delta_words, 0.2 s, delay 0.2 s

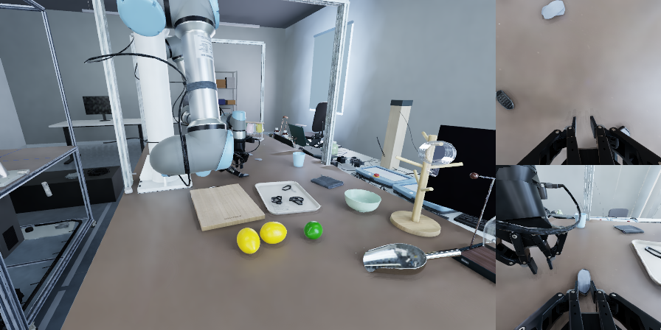R -44 448 1225, 72 57 39, 48 0 -88, 29. L -52 435 1335, 0 100 0, 75 0 -66, 33. Camera 464, 0 31 95, 100 0 0

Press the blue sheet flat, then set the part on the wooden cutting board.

R left 2 down 2 near 1 tipaway 0 close 29 L left 81 up 5 away 126 ccw 33 open 1
